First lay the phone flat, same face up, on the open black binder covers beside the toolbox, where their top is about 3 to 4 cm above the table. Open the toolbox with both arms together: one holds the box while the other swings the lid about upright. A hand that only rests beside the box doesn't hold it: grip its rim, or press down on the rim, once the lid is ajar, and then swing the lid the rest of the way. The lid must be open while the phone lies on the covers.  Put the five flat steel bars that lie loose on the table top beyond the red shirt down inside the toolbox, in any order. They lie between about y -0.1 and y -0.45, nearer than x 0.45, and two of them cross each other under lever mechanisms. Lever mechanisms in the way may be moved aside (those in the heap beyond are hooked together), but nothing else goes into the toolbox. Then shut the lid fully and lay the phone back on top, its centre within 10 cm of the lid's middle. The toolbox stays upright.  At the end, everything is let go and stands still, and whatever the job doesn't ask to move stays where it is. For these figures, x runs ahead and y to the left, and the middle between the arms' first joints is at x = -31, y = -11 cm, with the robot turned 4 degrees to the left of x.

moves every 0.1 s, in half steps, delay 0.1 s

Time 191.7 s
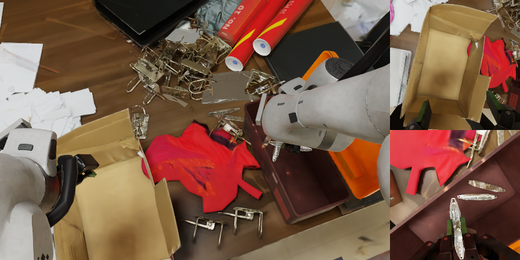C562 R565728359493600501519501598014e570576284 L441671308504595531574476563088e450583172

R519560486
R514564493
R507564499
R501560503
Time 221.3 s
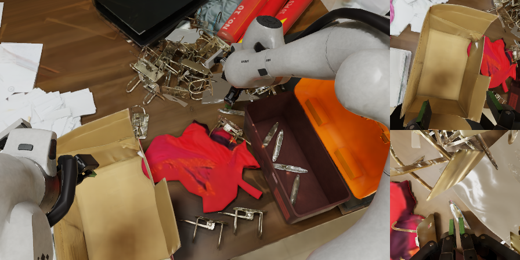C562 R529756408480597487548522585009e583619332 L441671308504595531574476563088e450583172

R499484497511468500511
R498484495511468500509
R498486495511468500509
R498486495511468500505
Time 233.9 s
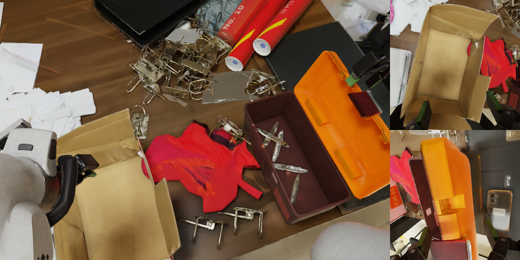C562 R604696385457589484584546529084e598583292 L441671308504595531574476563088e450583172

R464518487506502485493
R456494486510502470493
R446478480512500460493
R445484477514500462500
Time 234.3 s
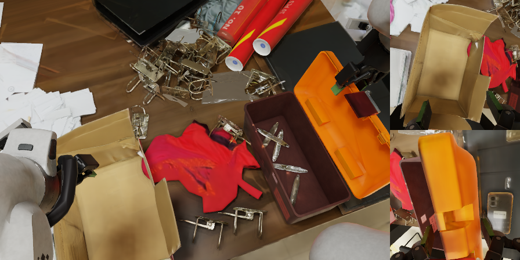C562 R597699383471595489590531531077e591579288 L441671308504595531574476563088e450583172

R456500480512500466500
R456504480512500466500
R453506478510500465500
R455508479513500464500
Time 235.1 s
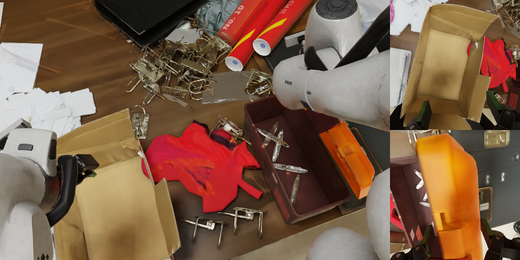C562 R577699376523597507592476532076e565573271 L441671308504595531574476563088e450583172

R461526484512502466508
R463528485512502466500e506502522
R462534486510502470506
R460540488510502472500
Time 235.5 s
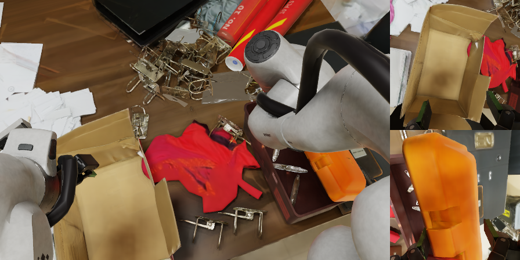C562 R568704372546587515583451529085e563574273 L441671308504595531574476563088e450583172

R467540491510500470500
R468538493511500468500
R471538492512502466500
R473534493513502464500
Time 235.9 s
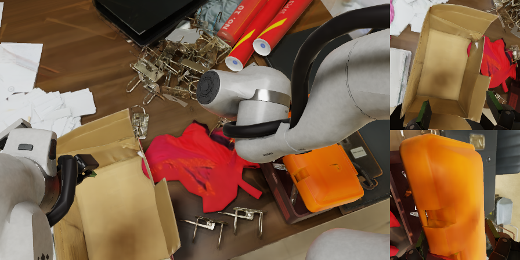C562 R560713370564574521570432524087e576580293 L441671308504595531574476563088e450583172

R477532497510500470500e474556589
R484534498508500475500e464552570
R493530501505500487500
R497530501
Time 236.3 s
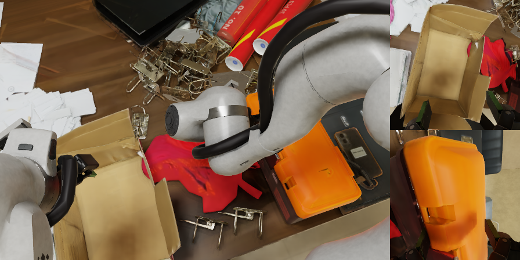C562 R555720368577558526555419519087e573591311 L441671308504595531574476563088e450583172

R499526502
R497522501
R496514500
R491504496
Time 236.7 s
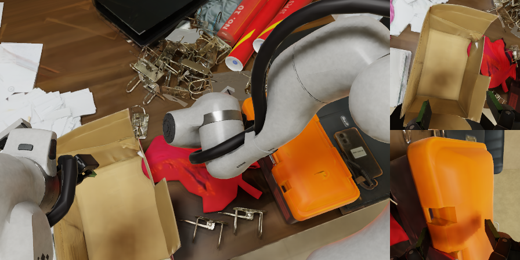C562 R554726368578558526554418519087e572595316 L441671308504595531574476563088e450583172

R489498495
R488498493
R488500493
R488502493
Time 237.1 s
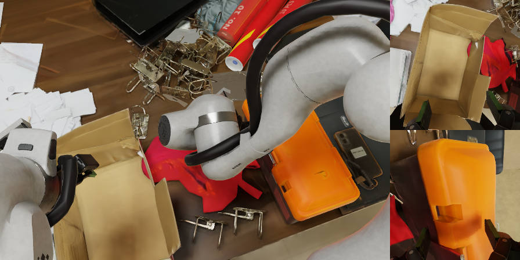C562 R552726367578557526554418519087e571597317 L441671308504595531574476563088e450583172

R488500493
R493498495
R500498496
hold
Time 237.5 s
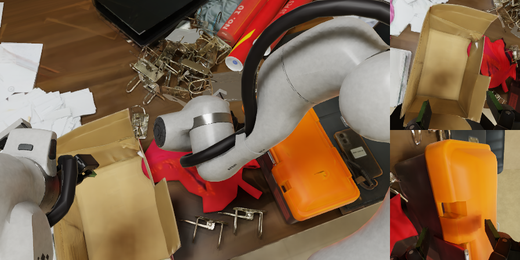C562 R549726367578557526554418519087e570597318 L441671308504595531574476563088e450583172

hold
hold
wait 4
R466474488
R432448476
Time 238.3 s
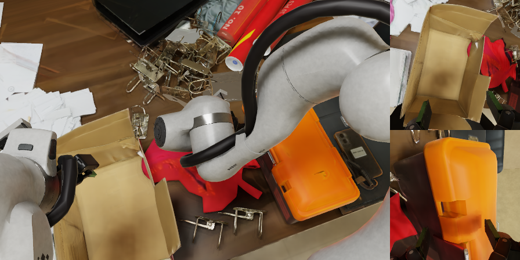C562 R549726366578557526554418519087e570596317 L441671308504595531574476563088e450583172

R455426479497500507500
R501428487493502517500
R557454504492502525500
R569472507493500521500e519430387
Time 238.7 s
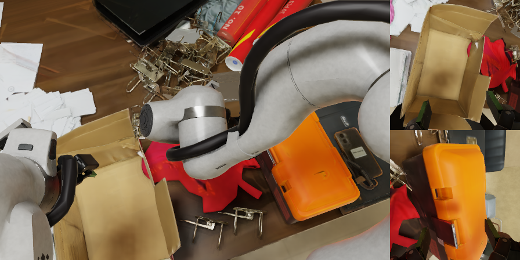C562 R544712363573564523561423520087e569587306 L441671308504595531574476563088e450583172

R563482505495498517500e488444389
R556474506495498517500
R560476506494500519500
R564478507494500519500
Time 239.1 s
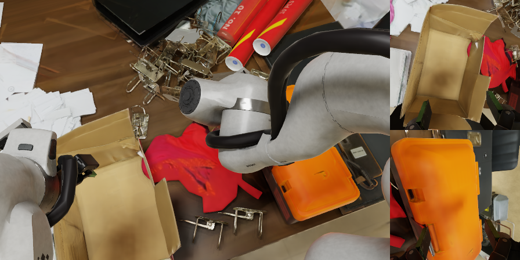C562 R557708364564574520571433523087e568576283 L441671308504595531574476563088e450583172

R562480508494498519500
R560482508494500519500
R562484508493500521500
R563492509493498521500
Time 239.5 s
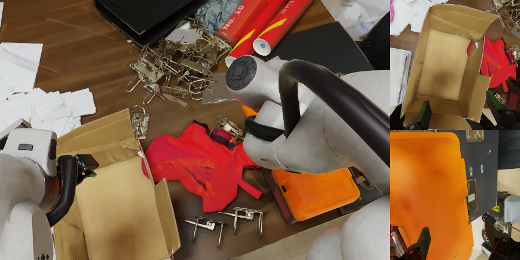C562 R571704366553583516579445525087e559574267 L441671308504595531574476563088e450583172

R563496509496498520500
R562500508494500519500
R560508512494500519500
R559516514493500521500
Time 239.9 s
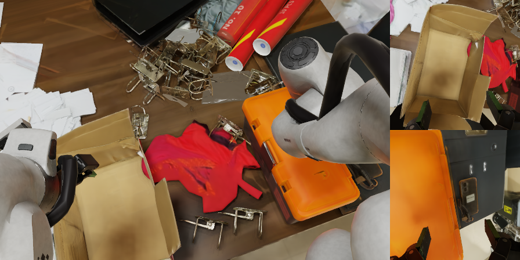C562 R585704367541591511586458527087e562573266 L441671308504595531574476563088e450583172

R561520515496498520500
R561520515496498520500
R557522513496500520500
R557526513494500519500
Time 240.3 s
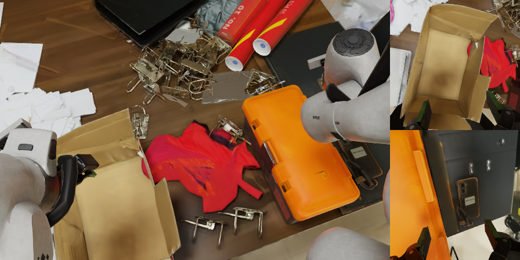C562 R598709369527596507592472528087e571573273 L441671308504595531574476563088e450583172

R561526515495498517500
R559526514497498518500
R557524513497500518500
R555532514496500520500
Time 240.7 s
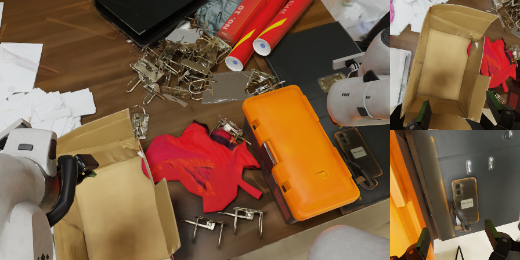C562 R611715371514599503595486529087e583576281 L441671308504595531574476563088e450583172

R550540514494500519500
R548542514494500519500
R535550510498500510500
R518556508
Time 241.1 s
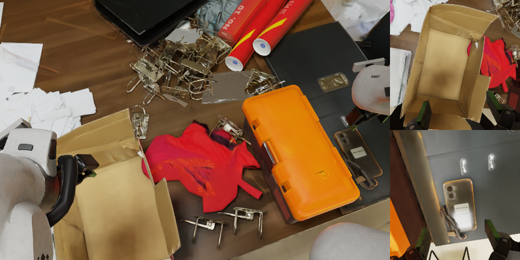C562 R621724372500600499596500529087e595581289 L441671308504595531574476563088e450583172

R510560506
R512536507e510518528
R510526506e503514523
R500524506
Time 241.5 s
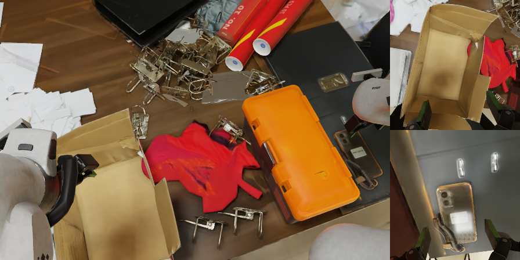C562 R623735373500600499596501529087e602586295 L441671308504595531574476563088e450583172

R501530503
R509526504
R507516505
R502512505
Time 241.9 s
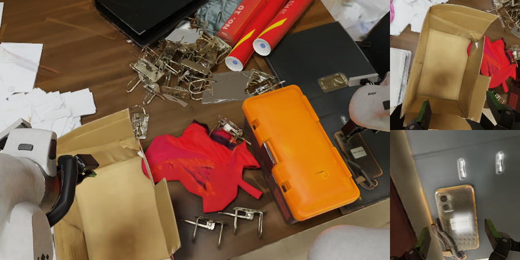C562 R623740372499600499596501529087e604589299 L441671308504595531574476563088e450583172

R503514503
R504514506
R504514506
R504510506
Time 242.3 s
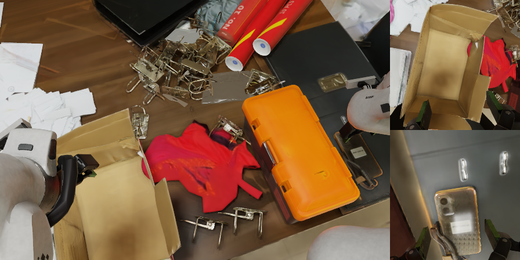C562 R623744373499600499596501529087e605590300 L441671308504595531574476563088e450583172

R505504504
R505500504
R505498504
R503498503
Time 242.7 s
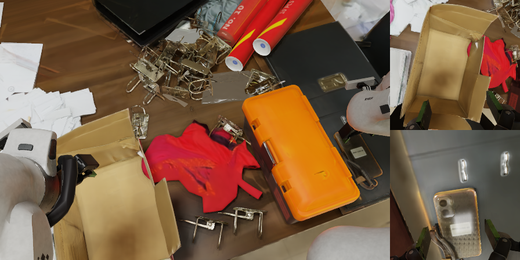C562 R623745373500600499596501529087e605591301 L441671308504595531574476563088e450583172

hold
hold
hold
hold
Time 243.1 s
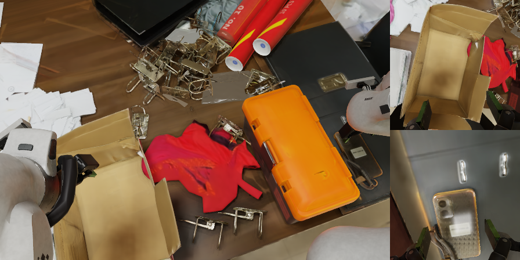C562 R623745373500600499596500529087e605591302 L441671308504595531574476563088e450583172

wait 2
R502512501
R501526503
R500536504
R500532504
R502518501
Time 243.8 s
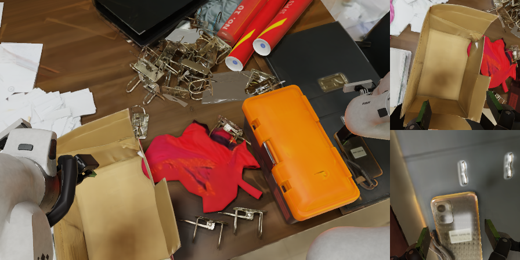C562 R623749373500600499596500529087e607594304 L441671308504595531574476563088e450583172

R502514501
R501516503
R501518503
R501516503
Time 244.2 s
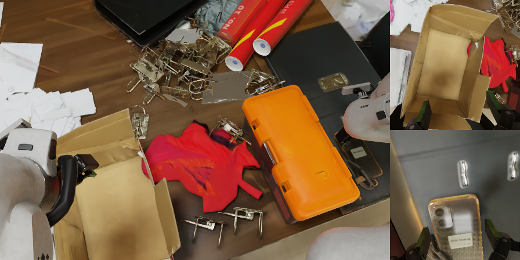C562 R624752373500600499596500529087e608596306 L441671308504595531574476563088e450583172

R500514500
R499512502
R499510502
R501506503500500500474
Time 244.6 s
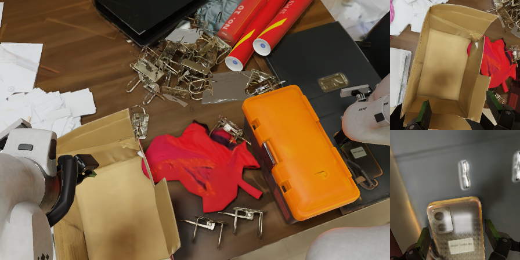C562 R623755373500600499596500529087e608597308 L441671308504595531574476563088e450583172

R502502501500500500474
R501502503500500500476
R500502500500500500481
R500502500500500500481
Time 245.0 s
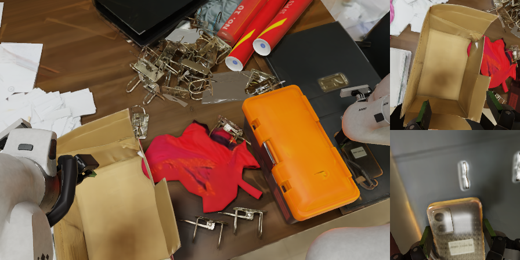C562 R624755373500600499596500529080e608597307 L441671308504595531574476563088e450583172

R500502500500500500481
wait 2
R500490500
R500478500
R500430500
R499392497
R497372492
R492384492
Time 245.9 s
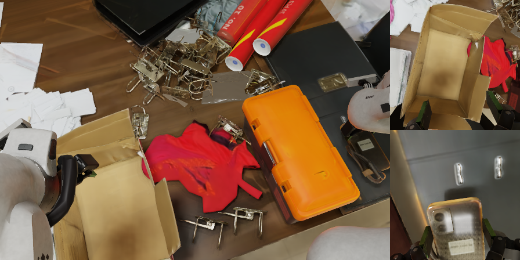C562 R624740374501600500596499529080e603589299 L441671308504595531574476563088e450583172

R475396492
R458398491
R438430487
R434460488
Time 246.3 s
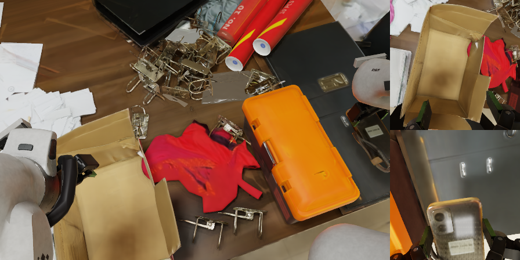C562 R618719374501600499596499529080e592579287 L441671308504595531574476563088e450583172

R440482488
R439484490
R432488487
R430496486
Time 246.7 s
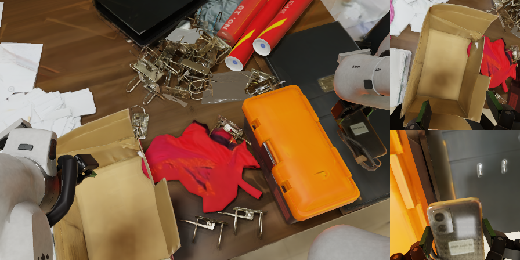C562 R605715372500600499596500529080e583576282 L441671308504595531574476563088e450583172

R435496490
R435494490
R433494489
R434494488
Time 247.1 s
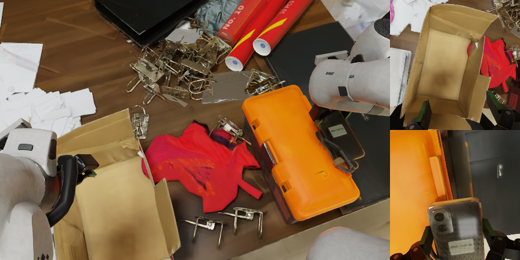C562 R590714371500600499596500529080e578575280 L441671308504595531574476563088e450583172

R441496491500498500490
R447496491
R462496493
R473504491
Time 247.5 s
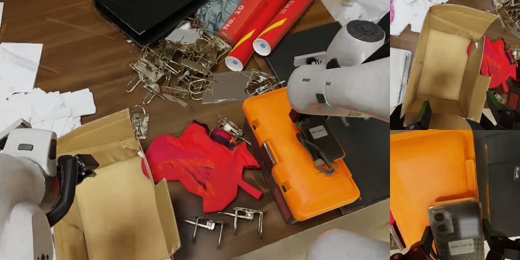C562 R578714370500600499595500530080e574574278 L441671308504595531574476563088e450583172

R479512493
R483514495
R486512496
R489508495
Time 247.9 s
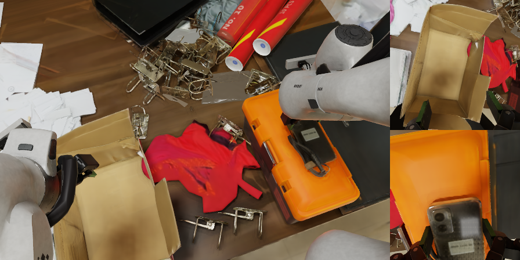C562 R574716369500600499595500530080e574575279 L441671308504595531574476563088e450583172

R488508497
R490506498
R493506497
R491504496
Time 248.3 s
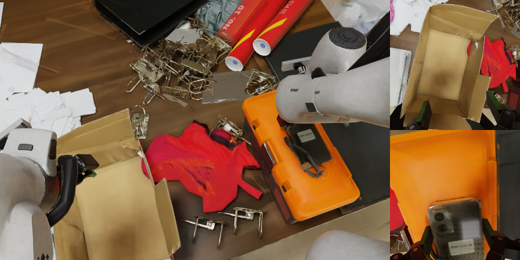C562 R572717369500600499595500530080e574575280 L441671308504595531574476563088e450583172

R493504497
R495504496
R497504497500500500514
R497504497500500500507
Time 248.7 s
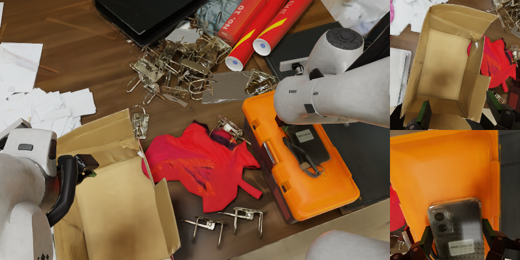C562 R571718369500600499595500530080e574575281 L441671308504595531574476563088e450583172

R497504497500500500507
R500502496
R502500496
hold
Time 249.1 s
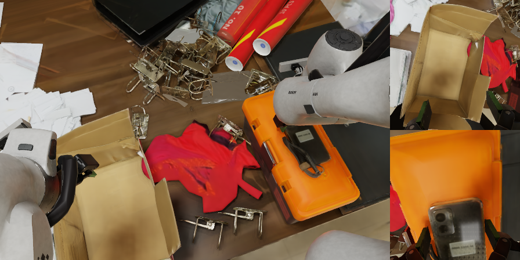C562 R570718368500600499595500530087e574575280 L441671308504595531574476563088e450583172

hold
R501462498
R501426498
R497402497
R493410495
R498418499
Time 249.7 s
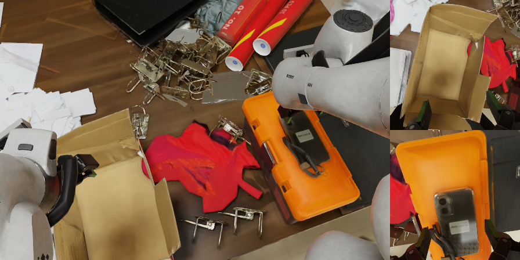C562 R571703368501600500595499530087e566573269 L441671308504595531574476563088e450583172

R500416500
R496450498
R495488496
R498510499
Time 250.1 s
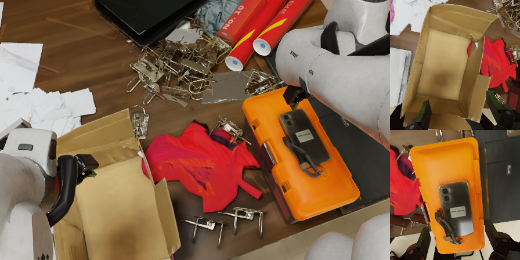C562 R571690368501600499595499530087e560573260 L441671308504595531574476563088e450583172

R498502504
hold
hold
hold
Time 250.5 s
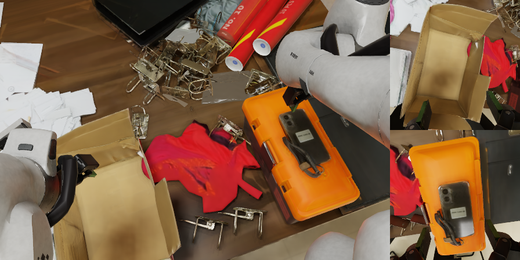C562 R571691368501600499595500530087e561573260 L441671308504595531574476563088e450583172

hold
hold
hold
hold
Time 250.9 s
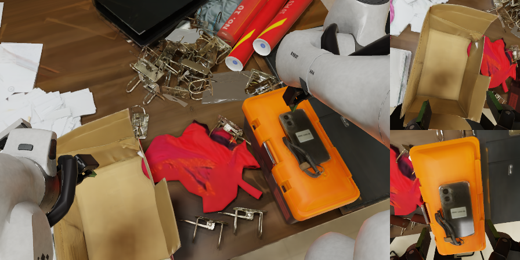C562 R571691368500600499595500530087e561573260 L441671308504595531574476563088e450583172

hold
hold
hold
hold
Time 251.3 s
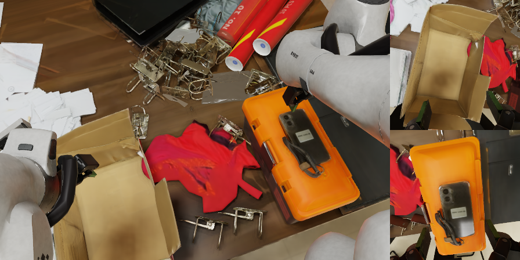C562 R570691368500600499595500530087e561573260 L441671308504595531574476563088e450583172

hold
hold
hold
hold
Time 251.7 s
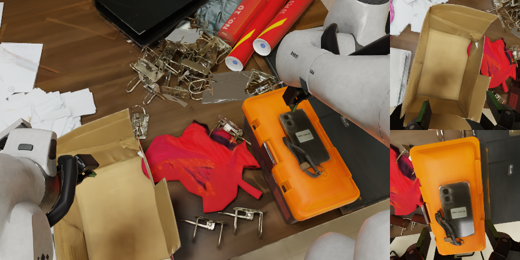C562 R570691368500600499595500530087e561573261 L441671308504595531574476563088e450583172

done
